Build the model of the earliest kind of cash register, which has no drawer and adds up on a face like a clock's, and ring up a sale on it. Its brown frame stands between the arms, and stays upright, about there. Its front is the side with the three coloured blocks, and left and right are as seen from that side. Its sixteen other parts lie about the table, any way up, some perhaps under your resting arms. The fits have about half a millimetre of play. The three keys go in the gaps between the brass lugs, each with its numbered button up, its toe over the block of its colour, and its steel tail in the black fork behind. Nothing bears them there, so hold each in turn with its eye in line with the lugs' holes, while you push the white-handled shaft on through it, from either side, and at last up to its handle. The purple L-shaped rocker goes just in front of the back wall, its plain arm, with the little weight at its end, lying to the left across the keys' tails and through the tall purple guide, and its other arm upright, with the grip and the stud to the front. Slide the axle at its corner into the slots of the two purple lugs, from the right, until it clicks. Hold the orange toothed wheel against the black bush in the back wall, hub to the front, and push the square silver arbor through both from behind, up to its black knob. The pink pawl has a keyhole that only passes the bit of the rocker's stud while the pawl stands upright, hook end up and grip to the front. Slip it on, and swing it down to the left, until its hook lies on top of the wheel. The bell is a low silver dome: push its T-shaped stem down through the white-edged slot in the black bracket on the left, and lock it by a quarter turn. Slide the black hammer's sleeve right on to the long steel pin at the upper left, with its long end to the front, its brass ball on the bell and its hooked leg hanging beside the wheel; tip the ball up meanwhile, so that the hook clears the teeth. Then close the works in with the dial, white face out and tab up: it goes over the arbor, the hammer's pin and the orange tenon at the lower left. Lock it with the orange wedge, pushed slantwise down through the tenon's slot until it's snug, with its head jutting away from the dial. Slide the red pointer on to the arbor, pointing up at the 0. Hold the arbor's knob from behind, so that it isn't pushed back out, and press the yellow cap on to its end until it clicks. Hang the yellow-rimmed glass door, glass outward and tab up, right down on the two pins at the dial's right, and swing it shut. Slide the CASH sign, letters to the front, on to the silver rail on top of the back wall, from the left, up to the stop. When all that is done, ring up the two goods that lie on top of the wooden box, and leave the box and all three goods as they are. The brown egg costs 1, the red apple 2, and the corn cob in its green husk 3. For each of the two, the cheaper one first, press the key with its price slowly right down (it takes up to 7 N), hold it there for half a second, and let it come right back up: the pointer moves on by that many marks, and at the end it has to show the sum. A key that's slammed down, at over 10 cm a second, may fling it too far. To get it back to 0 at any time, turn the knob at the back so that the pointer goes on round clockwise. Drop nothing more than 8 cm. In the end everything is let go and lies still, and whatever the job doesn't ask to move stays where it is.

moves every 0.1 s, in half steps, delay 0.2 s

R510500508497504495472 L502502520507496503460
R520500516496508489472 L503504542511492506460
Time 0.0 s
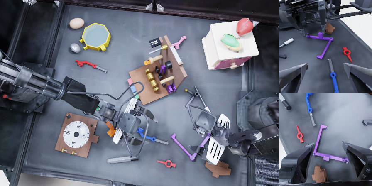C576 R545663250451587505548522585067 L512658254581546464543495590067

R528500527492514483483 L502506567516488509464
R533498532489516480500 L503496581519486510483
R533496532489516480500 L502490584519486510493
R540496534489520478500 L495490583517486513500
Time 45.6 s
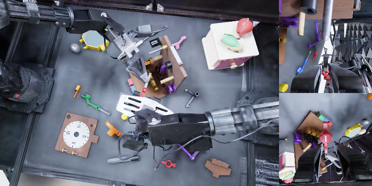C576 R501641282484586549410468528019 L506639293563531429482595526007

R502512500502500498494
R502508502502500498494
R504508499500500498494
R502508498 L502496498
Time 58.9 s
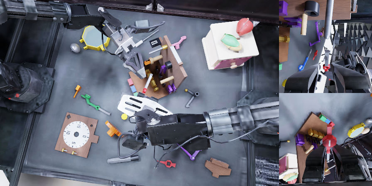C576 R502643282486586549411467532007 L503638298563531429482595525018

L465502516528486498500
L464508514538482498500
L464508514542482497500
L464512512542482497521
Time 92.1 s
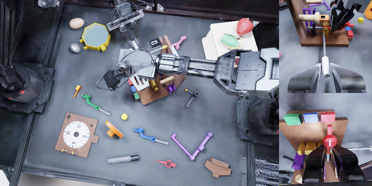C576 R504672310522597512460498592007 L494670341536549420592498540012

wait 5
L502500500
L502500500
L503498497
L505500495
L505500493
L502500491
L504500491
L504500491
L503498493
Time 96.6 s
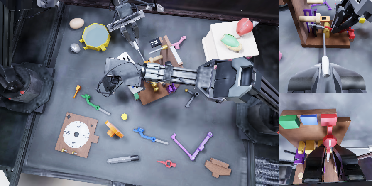C576 R504672310540589520460498592007 L495670340537549421591497541012

R500506500 L502502491
L504500491
L502500491
L502500491
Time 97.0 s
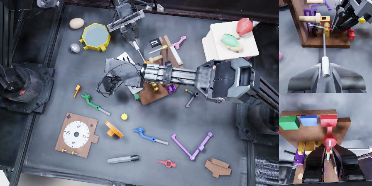C576 R504673310541589520460498592007 L495670340537549421591497541012

L502500491
L504500491
L502500491
L502502491
L502500491
L503500493
L502500491
L502502491
L502500491
L502500491
L502500491
L502500491
L502502491
L504500489
L502500491
L502502491
L504500489
L502500491
L502500491
L502500491
L502500491
L501500496500502500490
L500500500
L497500503
L495500507
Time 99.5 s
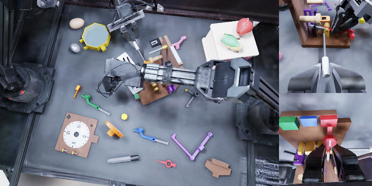C576 R504673310541589520460498592007 L495670340537549421591497541012

L494500511
L493500516
L493502516
L493504514
L493508514
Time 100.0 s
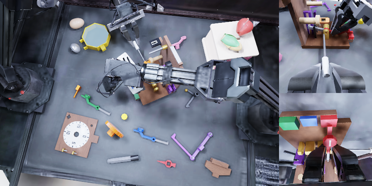C576 R504673310541589520460498592007 L495669340537548421592497540012

L493508514
L493508516
L493508516
L495508515
L495510513
L495506513
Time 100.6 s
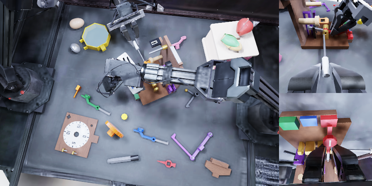C576 R504673310541589520460498592007 L495669340536548420592497539012

L496504511
L496500511
L496502511
L498500509
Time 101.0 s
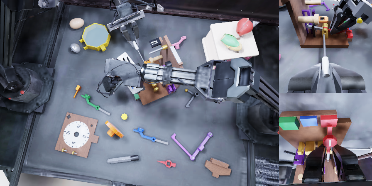C576 R504673310541589520460498592007 L495670340535549420592497539012

L499500504
hold
hold
hold
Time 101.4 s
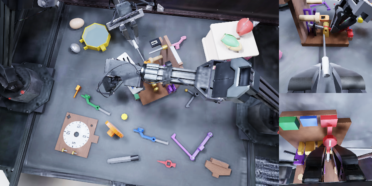C576 R504673310541589520460498592007 L494670342536549421592497540012

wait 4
R498498500498500509494
R498496498493500516494
R498490502491500523494
R498484502489502525494
R500486502489502525494
R500488502489502523494
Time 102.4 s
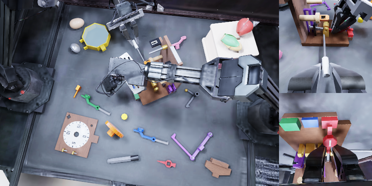C576 R503674309533593517459498591007 L494670342536549421592497540012

R502490502491502516494
R503494503496502509494
R503496503
R502496502
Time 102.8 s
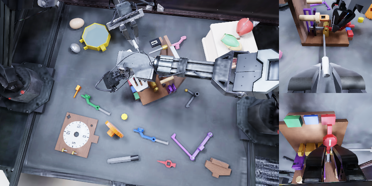C576 R503672309523597513460497591007 L494670342536549421592497540012

R504496501
R503496503
R505496503
R505498503
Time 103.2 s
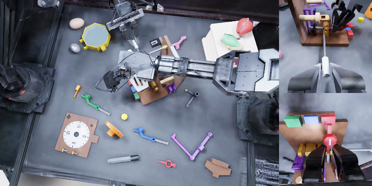C576 R503673309522597513459497591007 L494670342536549421592497540012

R503496503
hold
hold
hold
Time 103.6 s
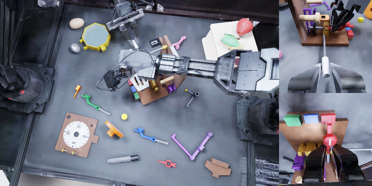C576 R503672310522597512460498592007 L494670342536549421592497540012

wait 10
L502502500495504497490
L505502497491508496490
L507506496487510495490
L505508497487510495490
L503506497491506496490
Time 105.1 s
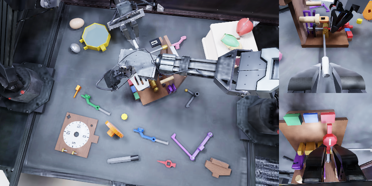C576 R504672310522597512460498592007 L495670342535546418593497538012

L502504500
hold
hold
hold
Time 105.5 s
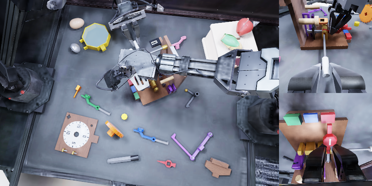C576 R504672310522597512460498592007 L495670341533541415594497535012

L500504498
hold
hold
hold
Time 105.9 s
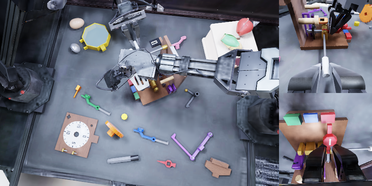C576 R504672310522597512460498592007 L496670341533541415594497535012

hold
L502500500
L503500497
L503500495
L503500493
L503500493
L502500491
L502500491
L504498489
L502500489
L501500485
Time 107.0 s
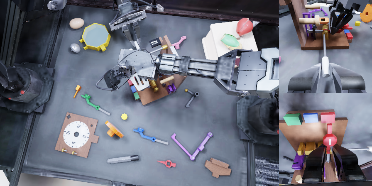C576 R504672310522597512460498592007 L496671341534541415594496535012

L503496487
L501498487
L501496487
L503496487
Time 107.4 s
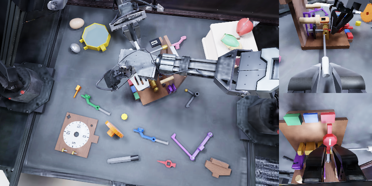C576 R504672310522597512460498592007 L496671341534541415593497536012

L501496487
L501496487
L502494489
L504494489
L504494489
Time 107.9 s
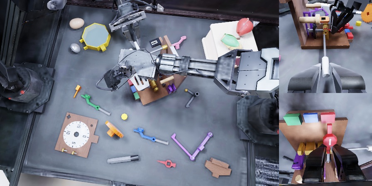C576 R504672310522597512460498592007 L496671341535541415593497537012

L502496489
L504496489
L502498489
L504498491
L502498491
L502500489
L504500491
L502500491
L501498496
L499498496
L498498500
hold
L498498498
hold
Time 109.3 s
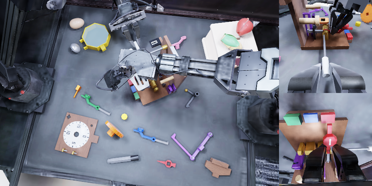C576 R504672310522597512460498592007 L496670341534541415593497536012

L500496498
L498498498
L498496498
L497498497
L497498497
L499498496
L501500494
L502502500
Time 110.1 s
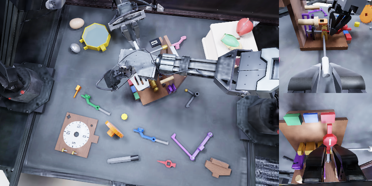C576 R504672310522597512460498592007 L495670340533541415594497535012

L494504518
L494506518
L496502517
L495506515
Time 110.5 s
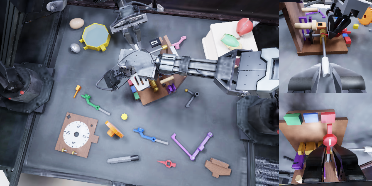C576 R504672310522597512460498592007 L496669337531540414594497533012

L496504517
L494504518
L496504517
L496504517
L496504517
L496504517
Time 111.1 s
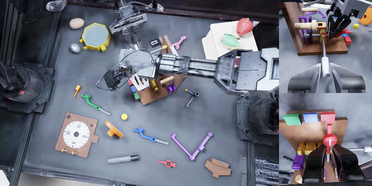C576 R504672310522597512460498592007 L496669336532540414594497533012

L495504515
L497504515
L497502515
L497502513
L498502509
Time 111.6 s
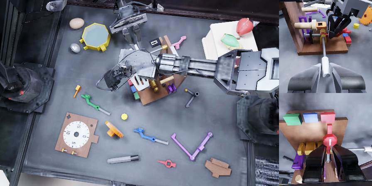C576 R504672310522597512460498592007 L496670337532540414594497533012

L499500504
hold
hold
hold
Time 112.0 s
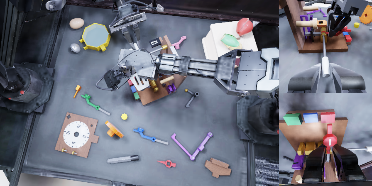C576 R504672310522597512460498592007 L496670338533541415594497535012

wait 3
L502502500498502500507
L504504501
L504504501496504499500
L504506501496506499500
L504506499
L503504497
